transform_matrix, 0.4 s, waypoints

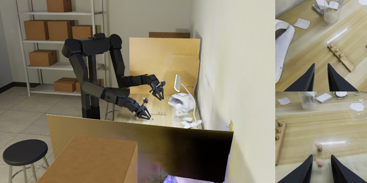R 653 17 21, 68 47 -56, 57 -82 -1, 34. L 601 195 100, 63 5 -77, 4 -100 -3, 23. Camera 1806 -1099 797, -71 62 -34, 66 75 0
right matrix: 0.463 0.567 0.681 0.653 0.310 -0.824 0.475 0.017 0.830 -0.008 -0.557 0.021; gripper: 0.034
left matrix: 0.775 0.040 0.631 0.601 0.011 -0.999 0.049 0.195 0.632 -0.031 -0.774 0.100; gripper: 0.023

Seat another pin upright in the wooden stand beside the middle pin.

right matrix: 0.463 0.567 0.681 0.653 0.312 -0.824 0.473 0.017 0.829 -0.007 -0.559 0.021; gripper: 0.035
left matrix: 0.724 0.230 0.650 0.578 0.171 -0.973 0.154 0.217 0.668 0.000 -0.744 0.123; gripper: 0.024
